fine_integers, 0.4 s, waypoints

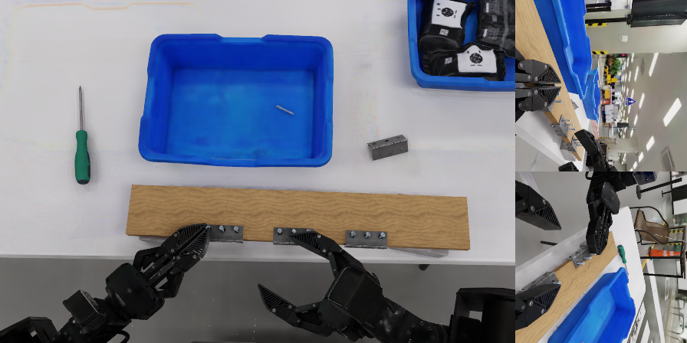R 244 21 98, 44 75 -50, 86 -51 0, 80. L 289 138 79, 69 -72 0, -72 -69 0, 4. Camera 152 5 854, 29 6 -95, 4 -100 -5
24443,2130,9763,-20488,-11689,-11902,7976,28925,13822,7862,17500,-7481,17489,429

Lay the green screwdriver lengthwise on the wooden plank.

24425,2136,9754,-20476,-11686,-11889,7970,28970,13847,7844,17474,-7394,17554,1929
